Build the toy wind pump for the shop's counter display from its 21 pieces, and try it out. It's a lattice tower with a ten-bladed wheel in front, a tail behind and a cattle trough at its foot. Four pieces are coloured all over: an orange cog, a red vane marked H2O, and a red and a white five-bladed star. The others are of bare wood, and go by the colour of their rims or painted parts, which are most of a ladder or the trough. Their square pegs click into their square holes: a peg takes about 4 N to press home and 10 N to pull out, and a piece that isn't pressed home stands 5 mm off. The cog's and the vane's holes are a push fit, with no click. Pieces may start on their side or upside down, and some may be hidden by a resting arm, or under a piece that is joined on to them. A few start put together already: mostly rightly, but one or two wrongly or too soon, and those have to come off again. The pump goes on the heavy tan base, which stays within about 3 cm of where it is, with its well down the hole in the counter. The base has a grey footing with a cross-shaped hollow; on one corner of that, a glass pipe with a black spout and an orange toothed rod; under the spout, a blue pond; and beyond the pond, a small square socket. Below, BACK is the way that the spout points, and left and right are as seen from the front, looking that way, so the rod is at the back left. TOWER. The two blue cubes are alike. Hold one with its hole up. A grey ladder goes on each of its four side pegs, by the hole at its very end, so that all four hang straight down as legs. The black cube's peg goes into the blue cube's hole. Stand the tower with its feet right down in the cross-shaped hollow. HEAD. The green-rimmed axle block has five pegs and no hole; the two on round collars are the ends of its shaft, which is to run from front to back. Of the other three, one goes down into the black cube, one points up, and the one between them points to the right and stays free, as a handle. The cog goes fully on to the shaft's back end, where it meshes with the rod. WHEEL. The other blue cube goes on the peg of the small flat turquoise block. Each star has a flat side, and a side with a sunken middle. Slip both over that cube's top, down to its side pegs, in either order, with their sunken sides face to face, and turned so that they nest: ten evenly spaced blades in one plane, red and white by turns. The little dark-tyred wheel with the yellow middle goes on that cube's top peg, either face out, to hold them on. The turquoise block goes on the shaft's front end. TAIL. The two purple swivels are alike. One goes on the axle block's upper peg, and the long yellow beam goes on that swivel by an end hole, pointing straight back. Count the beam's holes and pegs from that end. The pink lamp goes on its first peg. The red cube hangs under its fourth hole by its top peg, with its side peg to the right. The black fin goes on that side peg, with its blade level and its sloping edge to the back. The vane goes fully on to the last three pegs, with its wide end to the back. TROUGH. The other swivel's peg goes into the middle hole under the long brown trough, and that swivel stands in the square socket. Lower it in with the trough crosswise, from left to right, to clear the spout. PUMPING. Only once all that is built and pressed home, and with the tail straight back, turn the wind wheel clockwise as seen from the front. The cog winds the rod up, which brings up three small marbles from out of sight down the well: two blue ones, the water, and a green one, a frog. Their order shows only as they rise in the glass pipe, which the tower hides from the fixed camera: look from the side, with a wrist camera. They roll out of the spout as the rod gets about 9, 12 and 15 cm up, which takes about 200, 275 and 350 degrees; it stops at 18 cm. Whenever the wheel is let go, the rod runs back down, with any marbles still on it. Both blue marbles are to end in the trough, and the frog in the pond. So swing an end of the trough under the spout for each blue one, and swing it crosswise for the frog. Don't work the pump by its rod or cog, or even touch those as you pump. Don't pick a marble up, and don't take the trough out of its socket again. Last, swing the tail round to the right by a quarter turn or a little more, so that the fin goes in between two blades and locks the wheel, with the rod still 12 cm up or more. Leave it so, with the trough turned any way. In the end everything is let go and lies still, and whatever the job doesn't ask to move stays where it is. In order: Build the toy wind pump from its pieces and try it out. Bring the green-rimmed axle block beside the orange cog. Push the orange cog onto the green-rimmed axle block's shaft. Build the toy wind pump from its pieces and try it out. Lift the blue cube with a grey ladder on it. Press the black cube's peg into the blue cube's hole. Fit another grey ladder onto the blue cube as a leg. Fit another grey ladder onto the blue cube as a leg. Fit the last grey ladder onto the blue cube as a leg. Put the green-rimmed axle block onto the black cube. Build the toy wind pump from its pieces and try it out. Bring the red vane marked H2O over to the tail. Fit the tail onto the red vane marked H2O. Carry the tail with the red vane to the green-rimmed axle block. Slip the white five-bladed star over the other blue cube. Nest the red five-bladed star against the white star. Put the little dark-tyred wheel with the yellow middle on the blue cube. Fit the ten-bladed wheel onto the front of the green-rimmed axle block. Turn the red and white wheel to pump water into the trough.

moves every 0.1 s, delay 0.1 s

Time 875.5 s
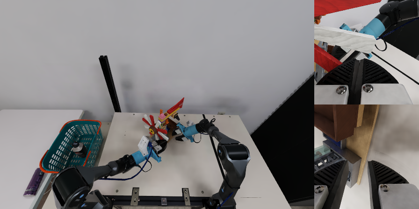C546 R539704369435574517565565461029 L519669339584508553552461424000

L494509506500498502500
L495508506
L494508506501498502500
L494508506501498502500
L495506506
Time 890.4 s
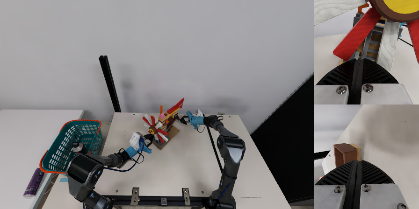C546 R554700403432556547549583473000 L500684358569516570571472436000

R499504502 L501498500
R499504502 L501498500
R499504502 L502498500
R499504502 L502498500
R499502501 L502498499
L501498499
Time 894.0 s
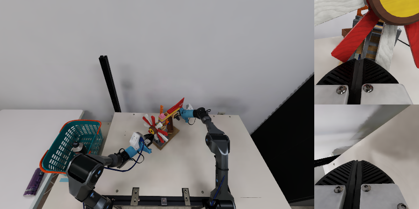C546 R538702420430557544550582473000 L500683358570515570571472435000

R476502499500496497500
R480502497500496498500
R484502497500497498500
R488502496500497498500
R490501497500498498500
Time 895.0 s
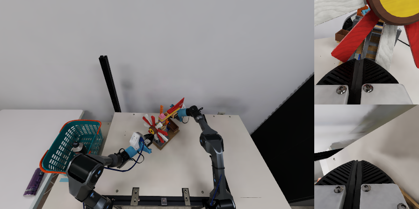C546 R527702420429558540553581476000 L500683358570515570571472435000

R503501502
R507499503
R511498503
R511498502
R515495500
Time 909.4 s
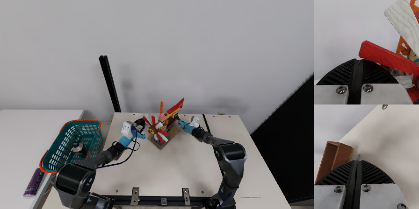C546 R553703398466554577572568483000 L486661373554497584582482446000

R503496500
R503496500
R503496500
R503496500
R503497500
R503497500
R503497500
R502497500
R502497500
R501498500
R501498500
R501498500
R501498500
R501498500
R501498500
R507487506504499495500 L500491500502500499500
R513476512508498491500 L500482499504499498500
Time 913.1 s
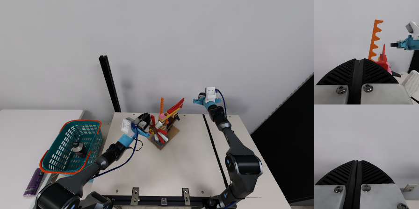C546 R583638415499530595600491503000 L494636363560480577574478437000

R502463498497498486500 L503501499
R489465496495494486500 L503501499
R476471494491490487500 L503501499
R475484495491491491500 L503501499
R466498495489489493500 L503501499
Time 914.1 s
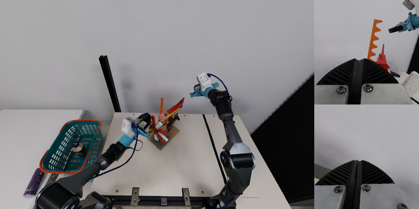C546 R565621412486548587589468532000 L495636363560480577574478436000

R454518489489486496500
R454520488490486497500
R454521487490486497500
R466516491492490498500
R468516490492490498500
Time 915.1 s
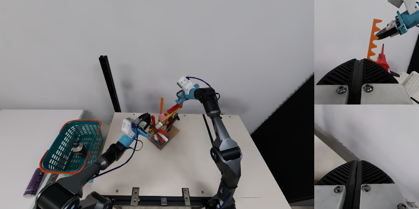C546 R538631404467564569573470562000 L495636363561480577574478436000

R483510494496495499500
R484510494496495499500
R486509495496496499500
R486509495496496500500
R487509495496496500500
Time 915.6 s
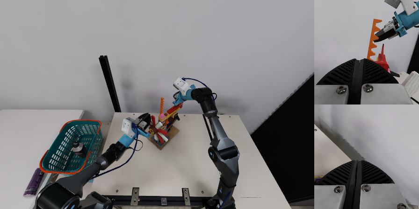C546 R534633403465567566569471566000 L495636363561480577574478436000

R487509495497496500500
R489508496497497500500
R491507497498498500500
R493507498498498500500
R494507499
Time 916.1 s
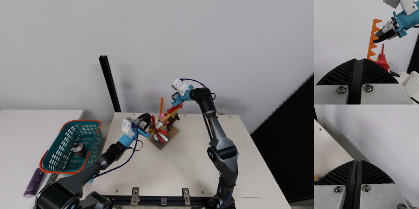C546 R532634402464568564567472568000 L495636363561480577574478436000

R494506499
R495506499
R495506499
R494506499
R494505499
R495505499
R495505499
R495506499
R494505499
R495505499
R495505499
R495505499
R494505499
R495505499
R495505499
R495505499
R495505499
R495505499
R495505499
R496504499
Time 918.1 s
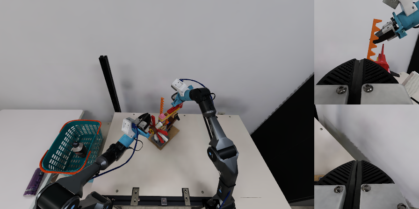C546 R531634402463568563567472569000 L495636363561480577574478436000

R498503500
R499502500
hold
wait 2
R501507498
R502514497
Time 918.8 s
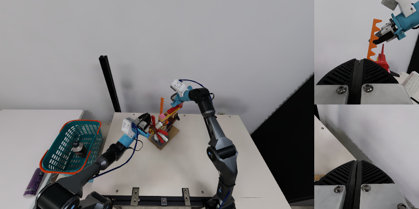C546 R530636402463569562567473570000 L495636363561480577574478436000

R507517493500501500500
R512513490502502501500
R521503484501506503500
R528495480501510505500
R532491476499513506500
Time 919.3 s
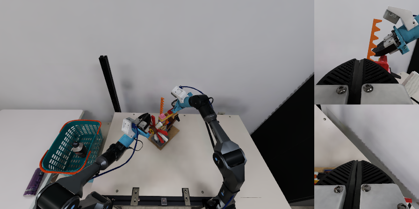C546 R534644395464571560569477569000 L495636363561480577574478436000

R533492473498515507500
R531493471497515507500
R529495469498515507500
R525495467498514506500
R522496465498513506500
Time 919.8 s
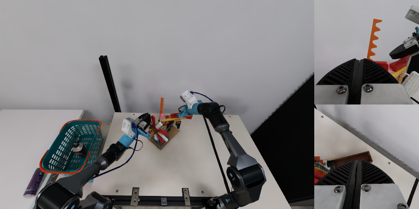C546 R544644381468572562583488555000 L495636363561480577574478436000

R517496464498511506500
R513497462497510506500
R507497461497508506500
R503499459497507505500
R501500461497505504500
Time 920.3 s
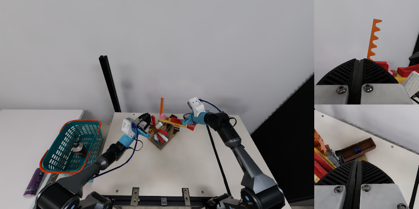C546 R547642366470571563590499544000 L495636363561480577574478436000

R499501465497504503500
R501501478498502502500
R501501484
R501501486499501501500
R500500485
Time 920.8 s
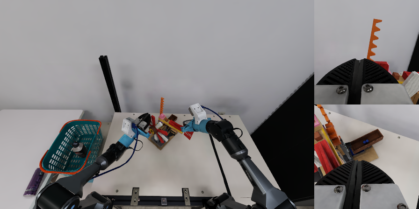C546 R545643356468572561590504543000 L495636363561480577574478436000

R500500485499501500500
R500500487499500500500
R500501489
R501501490
R500501490500500500500
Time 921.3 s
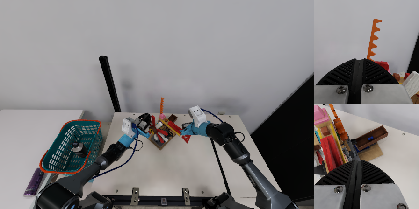C546 R542642351466572560590506543000 L495636363561480577574478436000

R501501491
R501501492499501500500
R502500494
R503500495
R504499497
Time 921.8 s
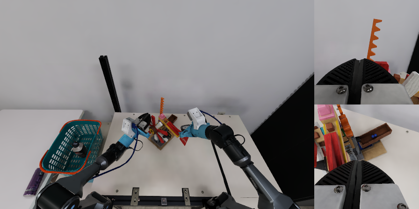C546 R541643349465573559590508543000 L495636363561480577574478436000

R505498498
R505498499
R505498499
R505498499
R505498499
R505498499
R504499499
R503500499
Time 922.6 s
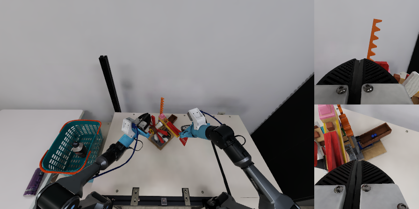C546 R541643348466573559590508543000 L495636363561480577574478436000

R503500499
R503500499
R503500499
R503500499
R503500499
R502501500
hold
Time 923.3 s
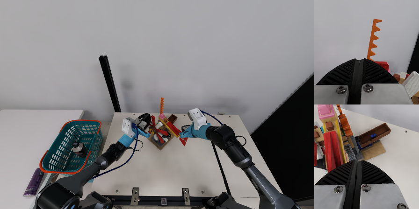C546 R542642348466573559590507543000 L495636363561480577574478436000

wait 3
L498502501
L497503503500499501500
L494504506500498501500
L492506508500497501500
L491508509500496502500
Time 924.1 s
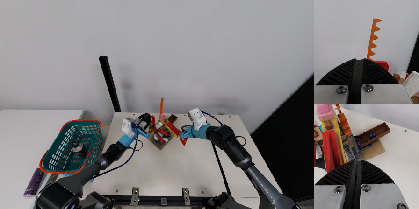C546 R542643348466573559590507542000 L494637363560480577574478436000

L491508509500497502500
L492506507501497501500
L494504505
R500499500 L494503501
R501499500 L492504498
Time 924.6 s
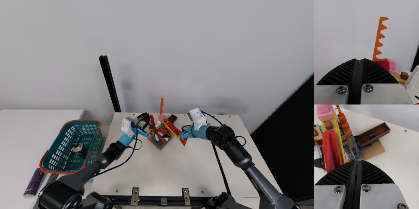C546 R542643348466573559590507542000 L493638365559481578576480438000

R504497503 L488504494
R507495506 L486502489
R507488507 L484499484
R505483506 L484498483
R503484505 L485498485
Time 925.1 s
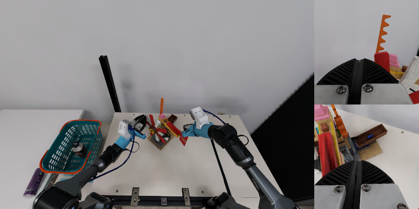C546 R545639350467572561591506542000 L488640361558482579577480439000

R502489504 L488498487
R500495503 L490498489
R499498502 L491498490
R499500502 L491499491
R499500503 L492499492
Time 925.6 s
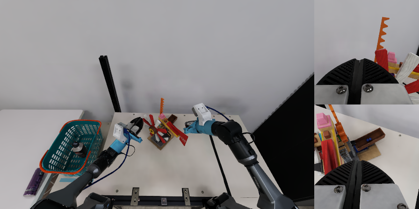C546 R546636350467572561590506542000 L484640357558482579577480439000

R499499503 L492499492
R499499503 L494499493
R499500502 L495499495
R498501502 L497499497
R498502502 L497498497
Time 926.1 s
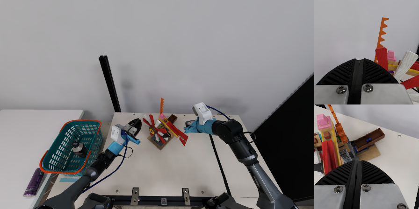C546 R546635350467572561590506542000 L482640356558482579577480439000

R498502502 L497498498
R498502502 L497499498
R498502502 L498499498
R498502502 L498499498
R499501502 L498499498
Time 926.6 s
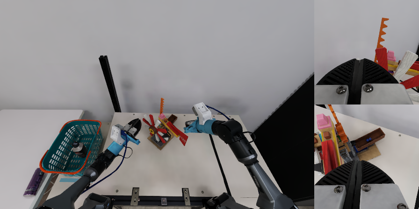C546 R546635350467573560590507542000 L482640355558482579576480439000

L498499499
L498499498
L498499498
L498499499
L498499499
L497498499
L497498499
L498498498
L498498498
L498498499
L498499499
L498499499
L498499499
L498499499
L498499499
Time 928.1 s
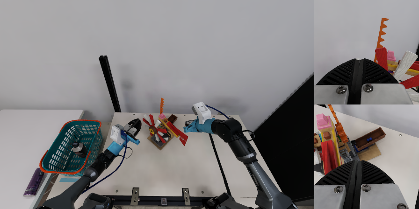C546 R545635351466573560590507542000 L482640355559481579576480439000

L498499499
L498500499
L498500499
L498499499
L498499499
L498499499
R507499500 L495500495
R513497500 L492500491
R511497500 L494500492
R511495499501499500520 L495500491500500500520
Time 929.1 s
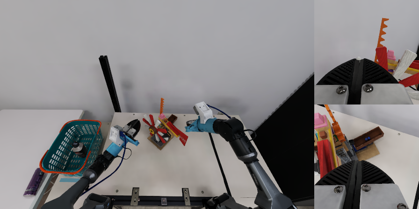C546 R548636351467574559591507542000 L480640353558481579577480439000

R511494498501499501520 L495501491500500500520
R512494498501499501514 L494501492500500500514
R510493497 L494503493
R506492496 L496502495
R506492496502499500520 L496501495500500500520
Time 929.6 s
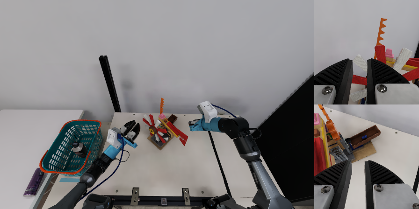C546 R553635352466574558590508542019 L479640351558482579577480439020

R507492496502499500520 L496500494500500499520
R508493496502500500511 L496500494500500499511
R507493496 L497501494
R504493496 L497501496
R502494496 L498500498
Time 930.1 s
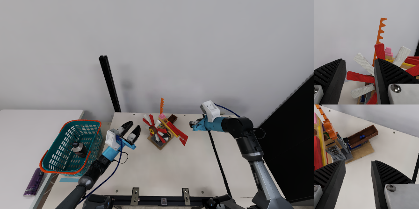C546 R555635352467574558590507542039 L478641349558482579577480439040

R500494496
R500494496
R500494496
R500494496
R500494496
R500496497
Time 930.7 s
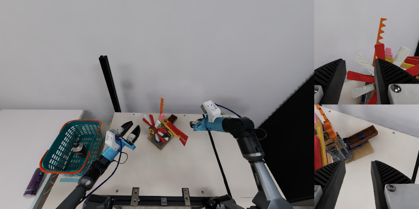C546 R556634351467573559590507543039 L477640349558481579576479439040

R500498498
hold
hold
hold
hold
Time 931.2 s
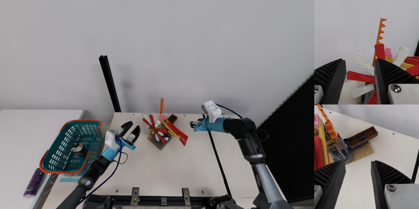C546 R555633351466573560590507543039 L477641349558481579576479439040

hold
hold
hold
hold
hold
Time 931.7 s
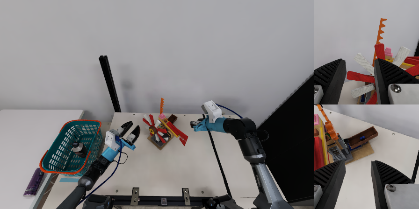C546 R555633351466573560590507543039 L477640349558481579576479439040

hold
hold
hold
hold
hold
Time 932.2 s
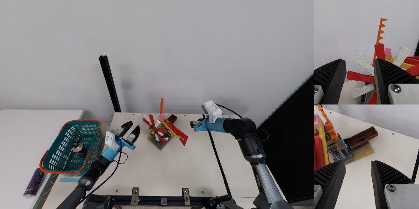C546 R556633351466573560590507543039 L477640349558481579576479439040

done
